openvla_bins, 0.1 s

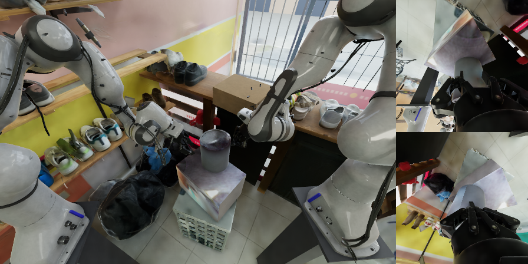R 185 63 892, -38 56 74, 7 81 -58, 0. L -32 88 895, 56 57 60, -8 -69 72, 61. Camera 624, -2 -73 -69

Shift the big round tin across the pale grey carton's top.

125 127 127 128 128 128 1 128 128 128 128 128 128 175
